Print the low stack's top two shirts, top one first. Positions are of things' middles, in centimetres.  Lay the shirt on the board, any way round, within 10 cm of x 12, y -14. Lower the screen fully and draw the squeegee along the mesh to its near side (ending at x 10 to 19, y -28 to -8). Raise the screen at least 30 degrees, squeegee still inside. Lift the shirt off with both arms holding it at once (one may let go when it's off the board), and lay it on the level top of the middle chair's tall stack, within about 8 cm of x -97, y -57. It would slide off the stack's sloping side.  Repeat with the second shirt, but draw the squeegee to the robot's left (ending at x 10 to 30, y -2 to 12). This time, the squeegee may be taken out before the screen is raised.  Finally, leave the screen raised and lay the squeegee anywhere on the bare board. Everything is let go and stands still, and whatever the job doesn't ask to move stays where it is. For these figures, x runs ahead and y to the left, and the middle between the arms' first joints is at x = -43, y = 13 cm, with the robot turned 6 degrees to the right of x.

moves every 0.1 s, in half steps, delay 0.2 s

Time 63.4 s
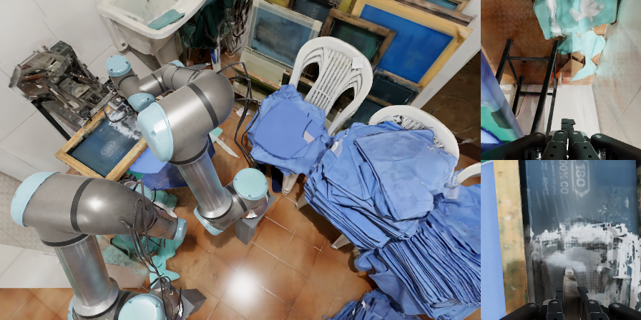C565 R391745420485598510420482557020 L370774349440571538447500415000

R516506489
R516504490
R514504490
R513504492
R513504494
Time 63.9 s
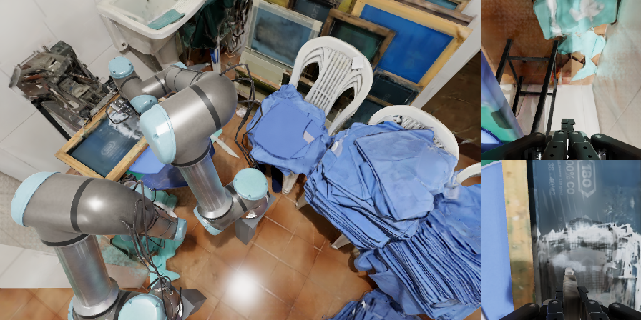C565 R393745418485598510420482557020 L370774349440571538447500415000

R511504493
R510504495
R510504495
R508504494
R508504494
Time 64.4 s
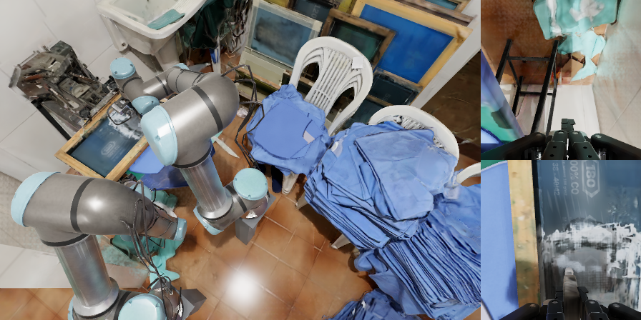C565 R394745418485598510420482557019 L370774349440571538447500415000

R508504494
R508504494
R508504494
R510504495
R510504495
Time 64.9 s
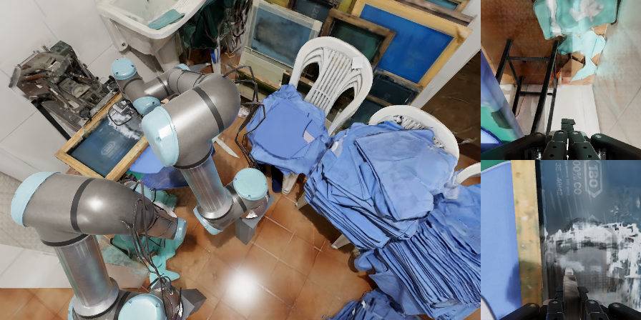C565 R395745417485598510420482557020 L370774349440571538447500415000

R508504496
R505504497
R503504499
R503504499
R503504499
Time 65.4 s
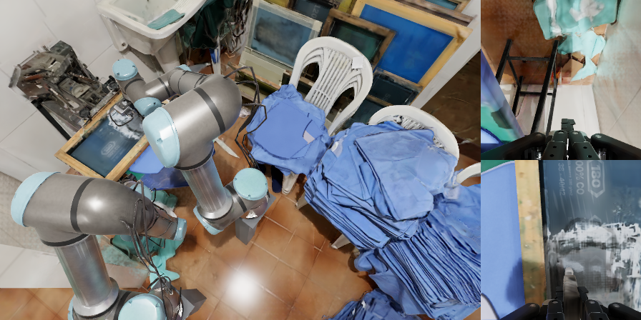C565 R396745416486598510420483557019 L370774349440571538447500415000

R500500500
hold
hold
R499498502
hold
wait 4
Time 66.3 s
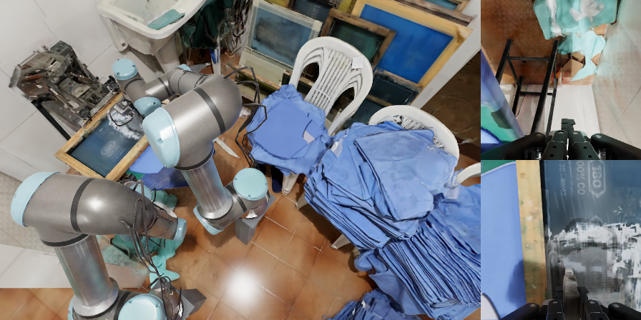C565 R396744416486599509420483557019 L370774349440571538447500415000

hold
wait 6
R496486501
R492470504
R471464518494500492490
R450462532489502484490
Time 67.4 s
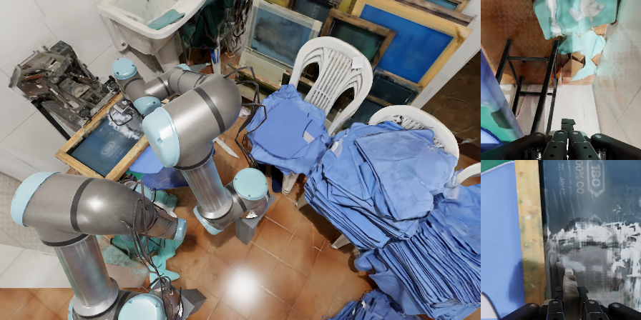C565 R396744417486599509420483557019 L370774349440571538447500415000

R423468550481502473490
R401480565474504464490
R385484576468504456490
R377488582465504453490
R383492575468504456490
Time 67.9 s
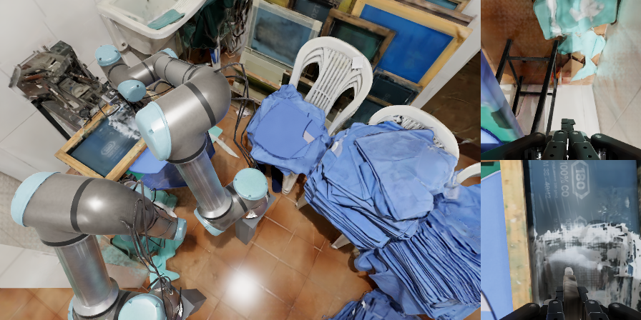C565 R386739423498600501419498559019 L370774349440571538447500415000

R394496568471504459490
R417506553478502470490
R439516539484502478490
R458526526490500486490
R471534518494500492490
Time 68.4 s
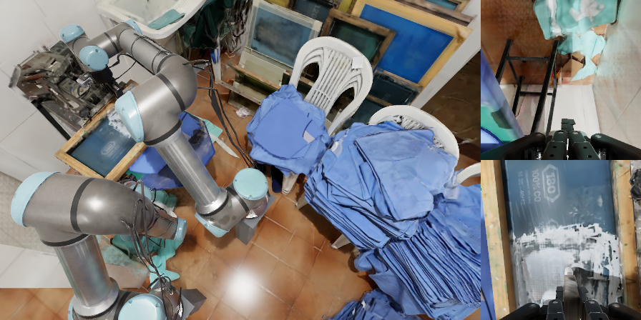C565 R371738433517598487422521559019 L370774349440571538447500415000

R482528511497500495514
R490520505499500497509
R495512503499500497509
R497506501500500500509
hold
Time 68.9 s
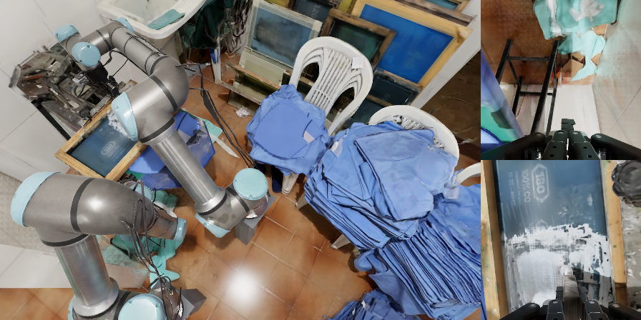C565 R366742436521596484423527558024 L370774349440571538447500415000

hold
hold
hold
hold
hold
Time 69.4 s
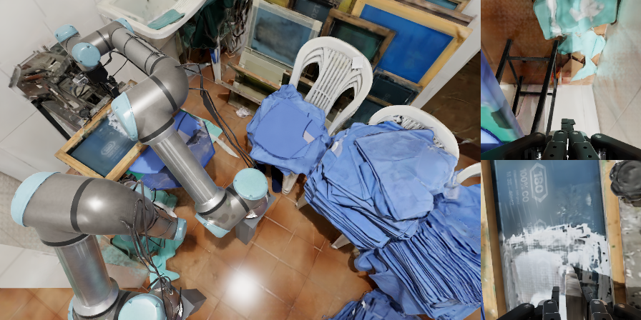C565 R366743436521596484423527558028 L370774349440571538447500415000

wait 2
R489496509500500500506
R475496517500500500506
R464502526500500500514
R456512532498500499514
R453522533498500499515
R455528534500500500513
R459512529500500500508
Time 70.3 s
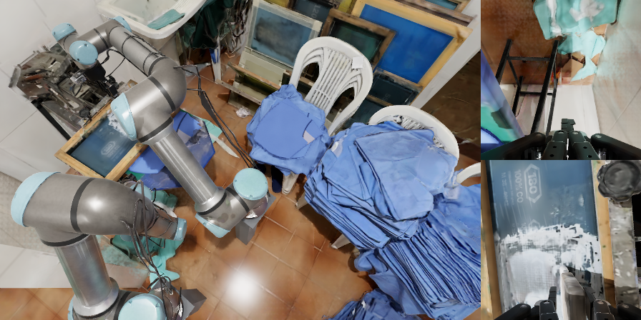C565 R362743440521596483423527558040 L370774349440571538447500415000

R464492526500500500507
R475462525
R485436527
R515420538505496504500
R541412549506494508500
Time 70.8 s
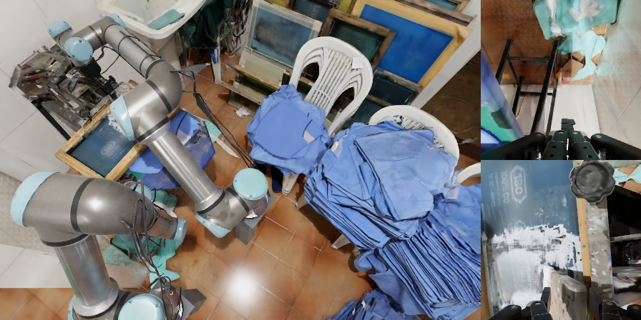C565 R357743443521596483423527558048 L370774349440571538447500415000

R555420552508494509500
R559424551509494511500
R545448536506496508500
R532466525504498506500
R518482514
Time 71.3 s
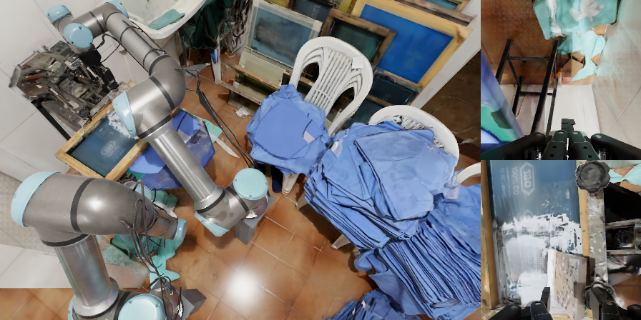C565 R362731450518598487420522556048 L370774349440571538447500415000

R510490509
R504494506
R503496503
R501496503
hold
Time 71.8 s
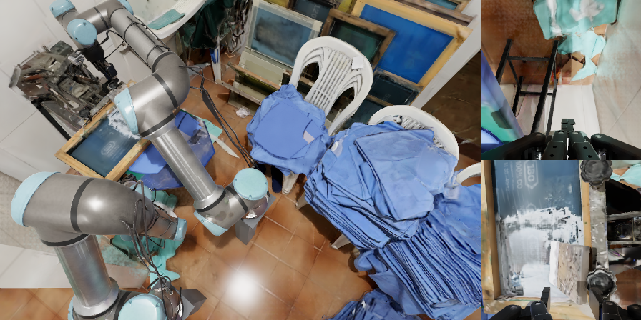C565 R364728452516598488420520556048 L370774349440571538447500415000

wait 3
R517498493500494500500
R534496486501488503500
R571492470503474505500
R602488459502462507500
R641484443503448509500
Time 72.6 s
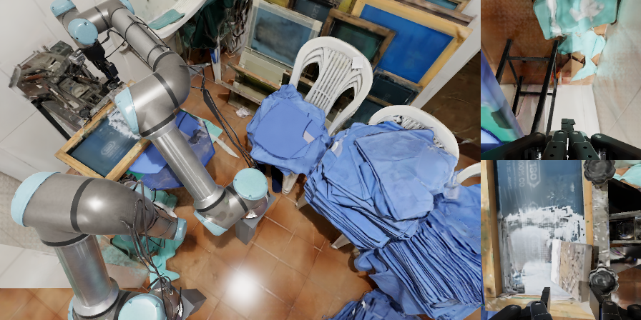C565 R367728451516598489418520554048 L370774349440571538447500415000

R672480430505436512500
R692482422504428514500
R704484417504420514500
R703496419504414514500
R700506422502408513500
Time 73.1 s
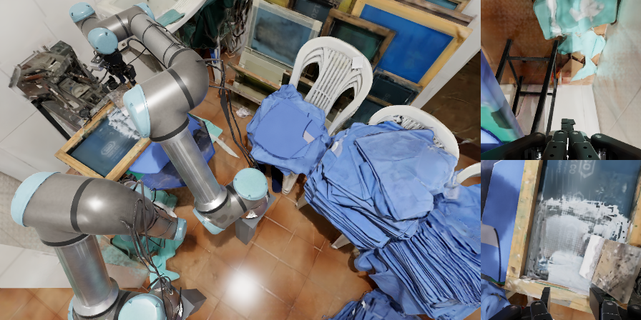C565 R390724443513599495405514527048 L370774349440571538447500415000

R692522428499400515495
R684534434498394514495
R674546439496390513492 L501490498
R666554443496388511492 L503482499
R649554450496396511495 L503466499
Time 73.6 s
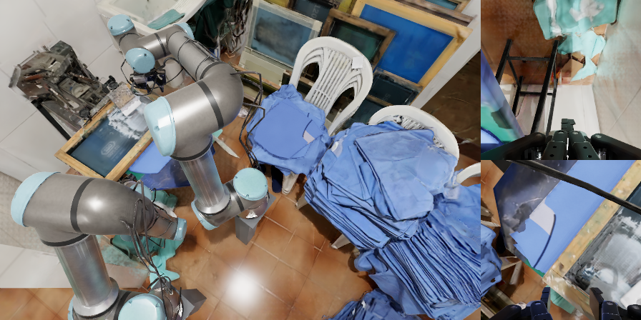C565 R419726432506600500403506477044 L370774349440571538447500415000

R634552455497404510500 L503454499
R607542463498422508500 L500432500
R585534471498438506500 L497412501
R555524480499460504500 L494384504
R533516488499476502500 L489362507
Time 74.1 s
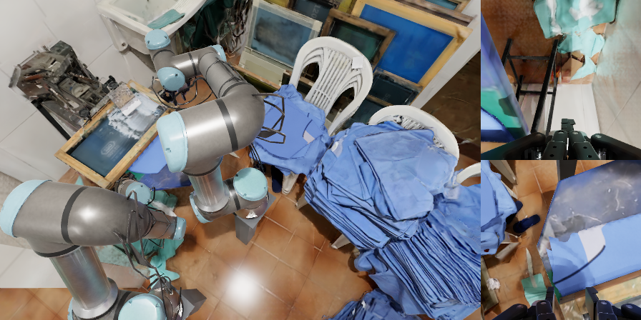C565 R440733426501600500425501433039 L370767349440571537447500415000

R517510493499488502500 L484344510
R508506494499494502500 L479334512
R503504497 L474330515
R501502496 L471328518
L466328520
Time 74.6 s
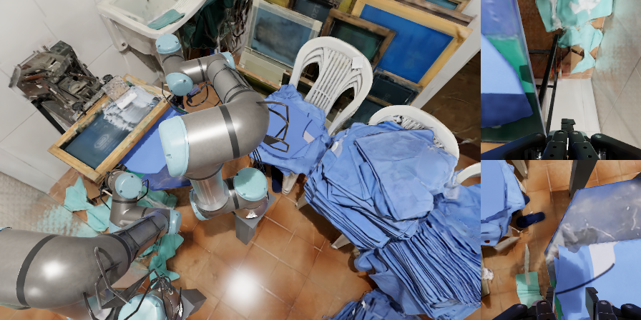C565 R444734425500600500432500426039 L369749350440571537447500415000

L461328523
L456330526
L453332529
L448334531
L443336534
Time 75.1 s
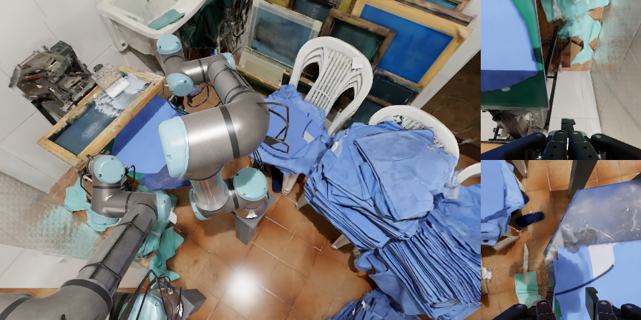C565 R444735424499600500433500426039 L363721354440571537447500415000

L443352532
L446368531
R485510506500498500500 L448384529
R471518512500494500500 L451394528
R441536525500490500500 L456408526
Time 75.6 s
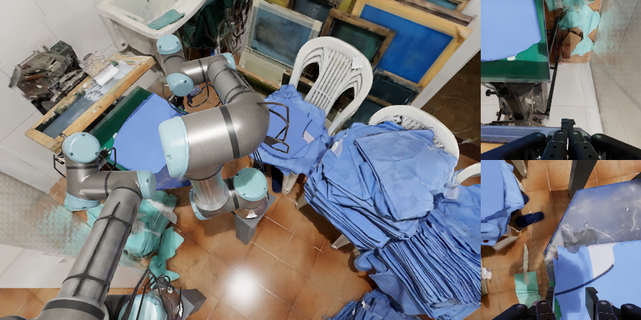C565 R444735424499600500433500426039 L356701359440571537447500415000

R415552533500486500500 L461422523
R398568541500484500500 L487448506
R391578544500482500500 L513470492
R397592544500486500500 L544494474499500497500
R406602543500488500500 L567508461497500495500
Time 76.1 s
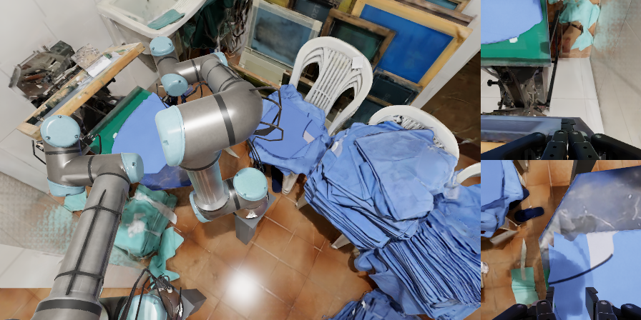C565 R435740428499600500437500423039 L351689362440571537447500415000

R426594535500492500500 L584548462489500482514
R443584528 L590576468482500471510
R463560517 L599620480471500453524
R477538512 L607656489462500437524
R487522506 L603680500457498431525
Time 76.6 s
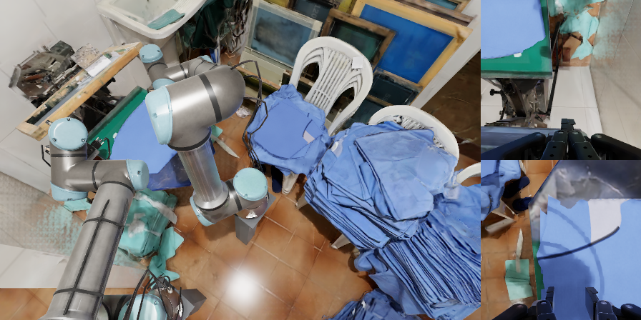C565 R422754434499600500441500419039 L361694358446577534447500415013

R494510504 L594692508456498429527
R497506501 L575690516460496434515
L558688523464494442514
L536684531472494451500
L519682538476494458500
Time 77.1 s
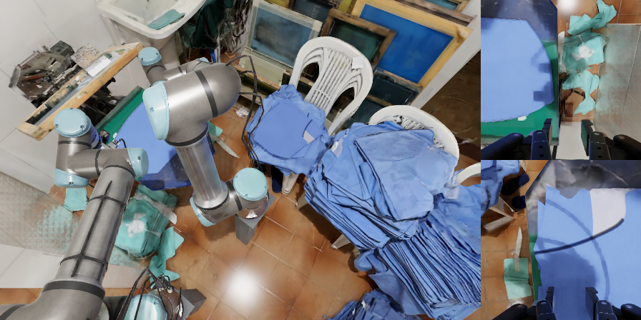C565 R420757435499600500441500419039 L375721359476596515447500415038

L507674542480494466500
L498666546484494472500
L496638539487494477500
L493612534491494482500
L495576522494496487500
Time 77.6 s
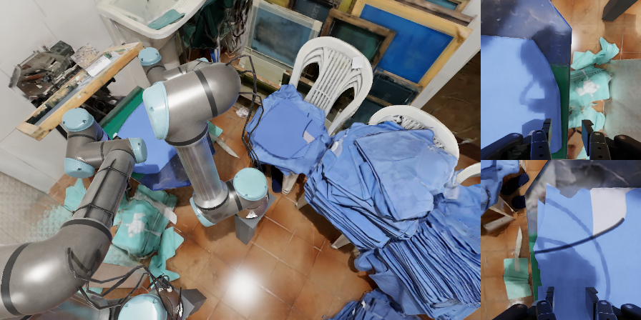C565 R420757435499600500441500419039 L378747364495600503450500414038

L496546513496498492500
L498524508
L498512506
L497506503
L497502501
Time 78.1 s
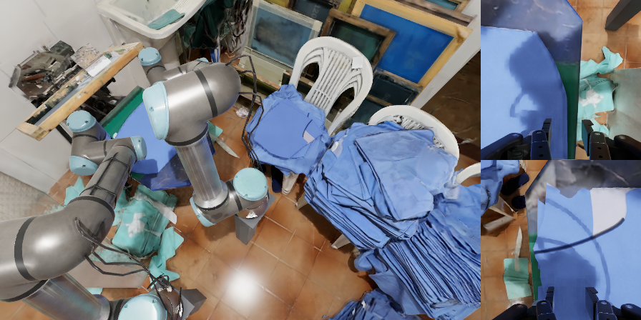C565 R420757435499600500442500419039 L377756367500600500451500413038

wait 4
R502508501 L501508503
R504518501500502500500 L501518504
R506528502 L500530506500502500500
R508538502501504498500 L502538507
R508540502 L501540504
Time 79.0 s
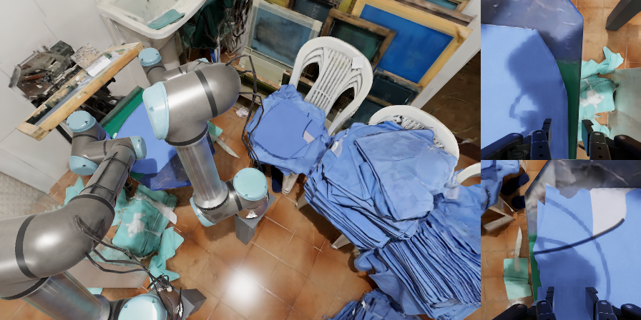C565 R420758435499600500441500419039 L377758368501600500451500413038

R508540502 L501540503500504500500
R506538502 L502538501
R504536501 L503536499
R502534501 L503532499
R502532501 L503532497
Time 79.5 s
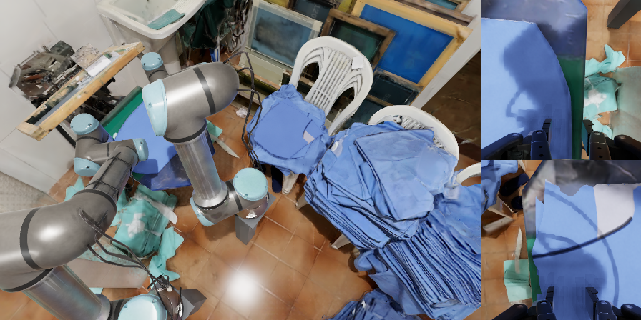C565 R421763435500600500440500420039 L377763369501600500450501414038

R502526501 L503524497
R502518501 L503516497
R502512501500502500461 L503510497500500500462
R502508501500502500461 L503506497500500500462
R502506501500500500461 L503504499500500500462
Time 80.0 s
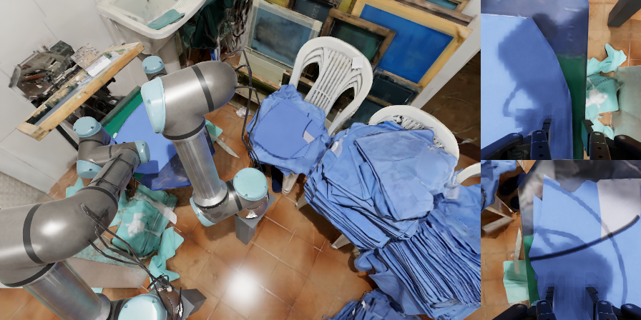C565 R421767435500600500440500420039 L377766368501600500449501414038

R502504501 L503504499
R502504501498500499475 L503502499498500499479
R500502500498500499488 L503502499498500499492
R500502500500500500491 L503502499498500499492
R499500502500500500491 L501500498500500500492
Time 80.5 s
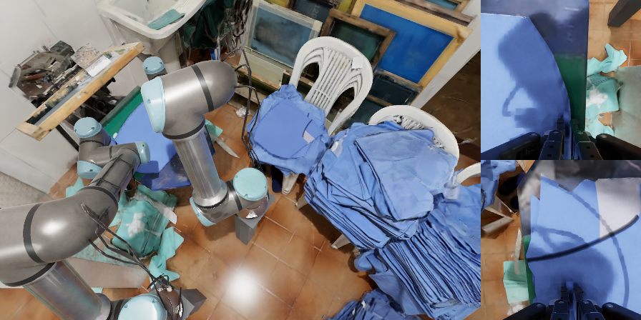C565 R422767435500600500440500420009 L377767368501600501449501414009

R499498502500500500491
R497498501
R499498502
hold
hold
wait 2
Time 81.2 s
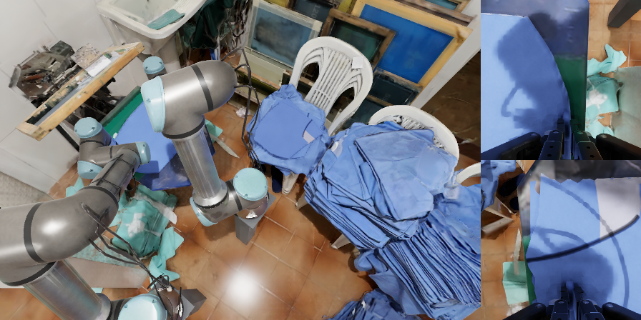C565 R422768435500600500440500420009 L377767368501600501449501414009

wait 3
R499490497 L500490500
R499482497 L502480501
R499466496 L504466501
R501450496 L505454504
R507430492 L514436502
R514414488 L521422500
R528390480 L539404498
R540372475 L552392496
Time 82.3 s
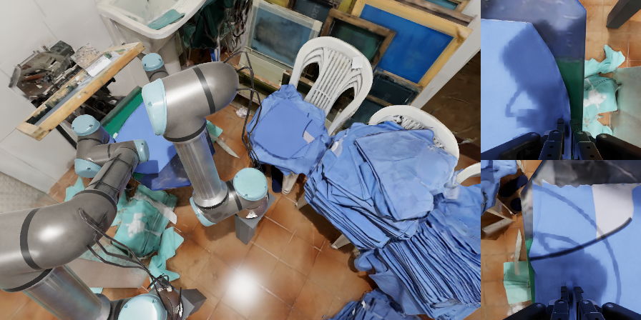C565 R422761434501600500440500420009 L378761368501600500449501414009

R550354470 L563388493
R555344465 L570388491
R561334461 L576398491
R562328457 L581408491
R565320454 L587418491
